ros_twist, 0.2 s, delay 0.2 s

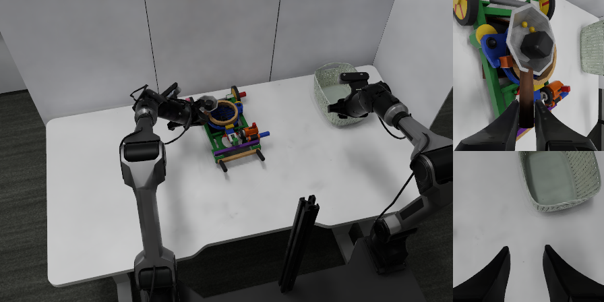R 352 -292 207, 52 -5 -85, -12 -99 -1, 32. L 467 110 133, 18 -69 -70, -6 -72 69, 14. Camera -433 230 1231, 57 -12 -81, -21 -98 0

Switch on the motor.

right_twist: {linear: {x: 0.000, y: 0.000, z: 0.000}, angular: {x: 0.00, y: 0.00, z: 0.00}}
right_gripper: {position: 0.033}
left_twist: {linear: {x: 0.008, y: -0.004, z: -0.002}, angular: {x: 0.29, y: -0.14, z: 0.04}}
left_gripper: {position: 0.000}
